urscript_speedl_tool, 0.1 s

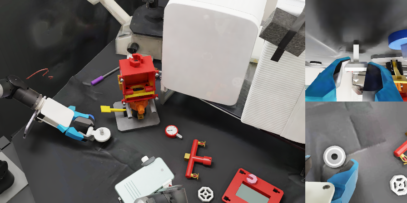R 2 1063 453, -15 89 43, 82 -13 56, 77. L -219 1071 723, 77 62 -15, 17 3 99, 32. Camera 1119, 0 78 63, 100 0 0

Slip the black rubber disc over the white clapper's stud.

speedl(in_tool([-0.008, -0.004, 0.072, 0.29, 0.13, -0.01]), a=5) # right
rq_move(107) # right
speedl(in_tool([0.000, 0.000, 0.000, 0.00, 0.00, 0.00]), a=5) # left
rq_move(255) # left
